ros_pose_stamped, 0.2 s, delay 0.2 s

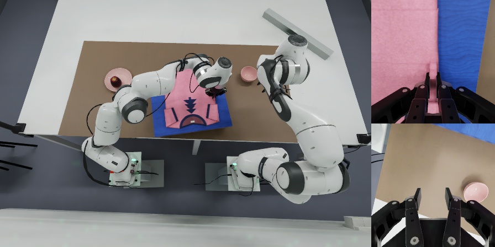R 385 -415 301, 0 0 -100, 90 43 0, 47. L 416 -182 113, 0 1 -100, 14 -99 -1, 12. Camera -146 -24 1179, 33 2 -94, 4 -100 0
right_pose: {position: {x: 0.3849, y: -0.4148, z: 0.3006}, orientation: {x: 0.533, y: 0.846, z: 0.001, w: 0.002}}
right_gripper: {position: 0.0471}
left_pose: {position: {x: 0.4163, y: -0.1818, z: 0.1132}, orientation: {x: -0.997, y: -0.071, z: 0.001, w: 0.003}}
left_gripper: {position: 0.0120}

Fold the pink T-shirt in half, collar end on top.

right_pose: {position: {x: 0.3847, y: -0.4149, z: 0.3007}, orientation: {x: 0.533, y: 0.846, z: 0.001, w: 0.002}}
right_gripper: {position: 0.0468}
left_pose: {position: {x: 0.4107, y: -0.1573, z: 0.1891}, orientation: {x: -0.997, y: -0.072, z: 0.000, w: -0.027}}
left_gripper: {position: 0.0003}
